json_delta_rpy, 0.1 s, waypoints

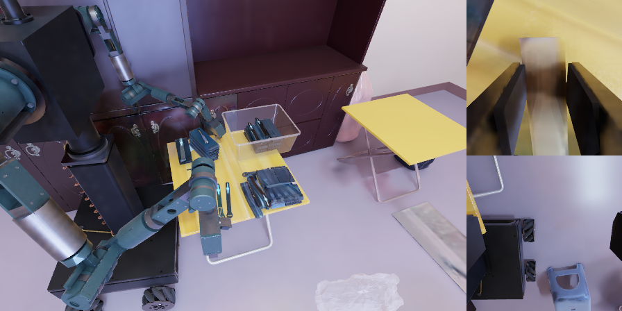R 426 -414 295, 0 -1 -100, 2 -100 1, 80. L 503 323 59, 28 24 -93, 54 -84 -5, 24. Camera 439 -738 920, 10 71 -69, 99 -14 0

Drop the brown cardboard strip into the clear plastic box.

{"right": {"position": {"x": 0.2, "y": -0.1, "z": -0.1}, "rotation": {"roll": -0.1, "pitch": 0.0, "yaw": 0.0}}, "left": {"position": {"x": -15.7, "y": 32.5, "z": 90.0}, "rotation": {"roll": 4.8, "pitch": 0.5, "yaw": 4.9}, "grip": 0.00}}
